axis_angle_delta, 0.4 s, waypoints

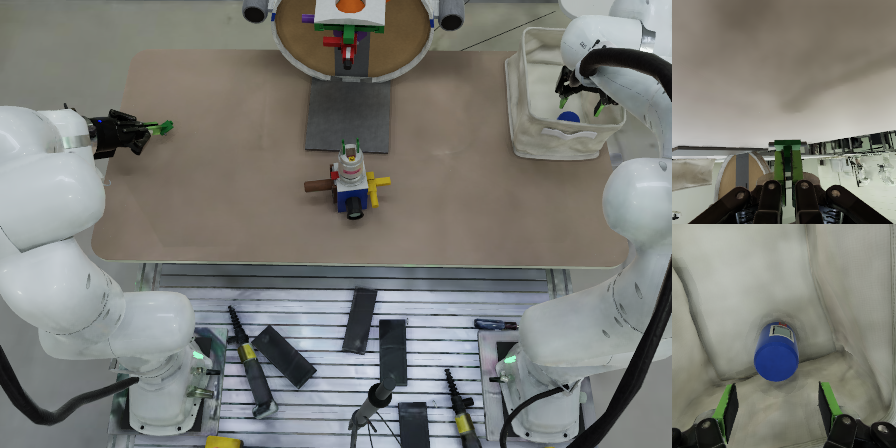R 527 -494 127, -1 0 -100, -26 -97 0, 69. L 504 473 59, 53 -57 -63, 75 66 4, 7. Camera -245 18 1165, 42 2 -91, 2 -100 -1

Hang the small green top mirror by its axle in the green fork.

right position: 0.0 0.0 0.0; gripper: 7.0
left position: -2.7 -8.3 4.3; rotation: 0.22 -0.12 -0.97 25.6; gripper: 0.0
